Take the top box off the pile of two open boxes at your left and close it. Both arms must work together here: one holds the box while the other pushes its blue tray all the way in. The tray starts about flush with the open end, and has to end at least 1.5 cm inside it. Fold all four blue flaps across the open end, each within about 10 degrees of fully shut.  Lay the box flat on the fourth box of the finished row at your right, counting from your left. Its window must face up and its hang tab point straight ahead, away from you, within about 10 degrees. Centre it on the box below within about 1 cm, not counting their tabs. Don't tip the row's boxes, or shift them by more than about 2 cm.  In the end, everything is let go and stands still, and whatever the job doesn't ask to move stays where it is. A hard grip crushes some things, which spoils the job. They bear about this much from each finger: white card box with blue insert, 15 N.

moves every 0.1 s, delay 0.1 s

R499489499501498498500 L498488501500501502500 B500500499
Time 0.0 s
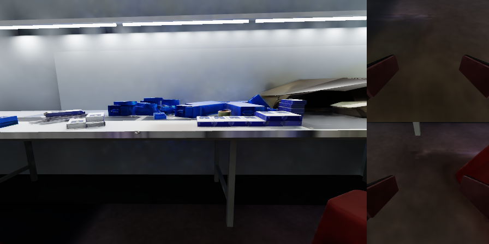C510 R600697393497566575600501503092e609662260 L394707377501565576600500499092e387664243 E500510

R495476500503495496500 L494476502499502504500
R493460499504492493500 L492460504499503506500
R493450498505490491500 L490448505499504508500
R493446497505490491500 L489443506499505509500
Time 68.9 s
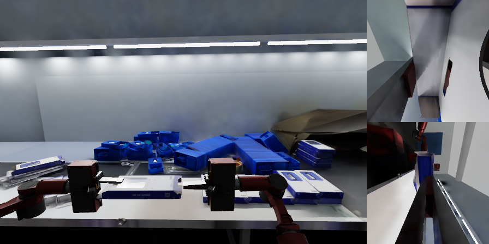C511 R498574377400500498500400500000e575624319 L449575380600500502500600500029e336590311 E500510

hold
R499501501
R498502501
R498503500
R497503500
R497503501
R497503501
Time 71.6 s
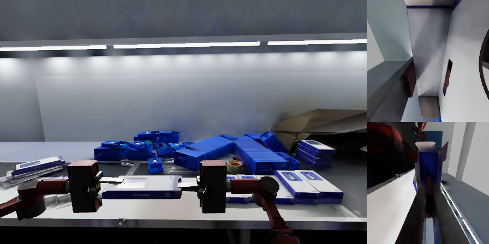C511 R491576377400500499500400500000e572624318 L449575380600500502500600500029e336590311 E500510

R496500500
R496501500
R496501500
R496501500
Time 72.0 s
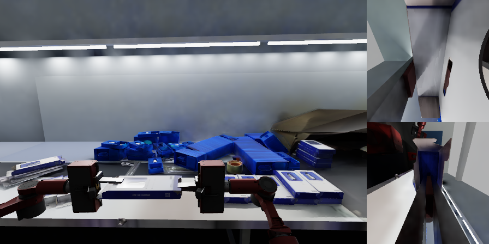C511 R490576377400500499500400500000e571624318 L449575380600500502500600500029e336590311 E500510

R496500499
R496500499
R495501500
R495501500
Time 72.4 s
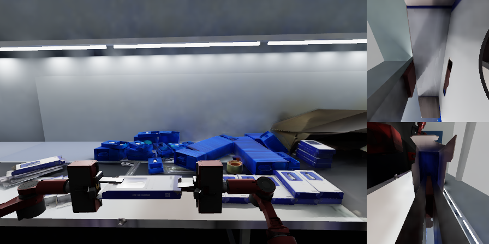C511 R488576377400500499500400500000e570624317 L449575380600500502500600500029e336590311 E500510

R496500500e503500502
R496500500e503500502
R496500499
R498501500
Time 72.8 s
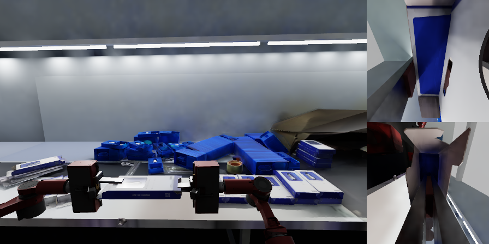C511 R486576377400500499500400500000e570624318 L449575380600501502499600500029e336590311 E500510

R498501500
R498501500
R497500500
R497500500
R497500500
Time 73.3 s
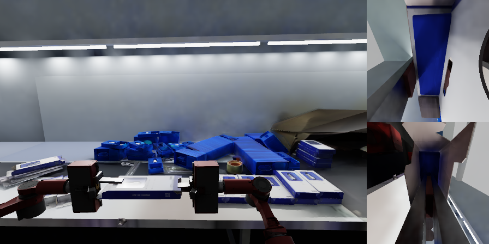C511 R486576377400500499500400500000e570624318 L449575380600501502499600500029e336590311 E500510

R497501500
R497500500
R497500500
R497501499
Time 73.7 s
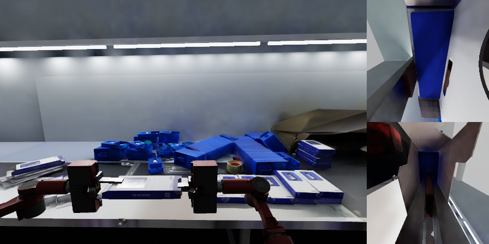C511 R484576377400500499500400500000e570623318 L449575380600501502499600500029e336590311 E500510

R497501499
R497500500
R497500500
R497501500
